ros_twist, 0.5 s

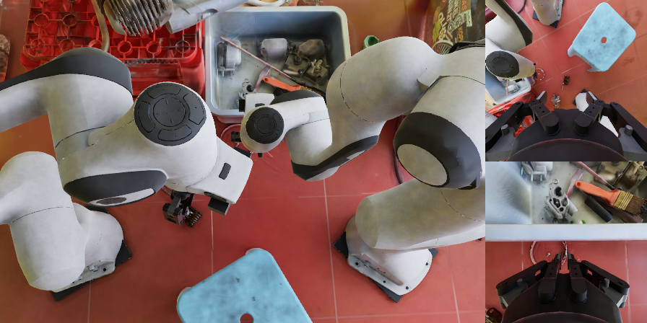R 249 -55 55, 25 0 -97, 1 -100 0, 12. L 40 70 423, 1 0 -100, -92 40 -1, 85. Camera -138 11 1185, 28 -3 -96, -1 -100 2

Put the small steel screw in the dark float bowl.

right_twist: {linear: {x: -0.016, y: 0.084, z: 0.040}, angular: {x: -0.01, y: 0.07, z: 0.42}}
right_gripper: {position: 0.025}
left_twist: {linear: {x: 0.000, y: 0.000, z: 0.000}, angular: {x: 0.00, y: 0.00, z: 0.00}}
left_gripper: {position: 0.085}
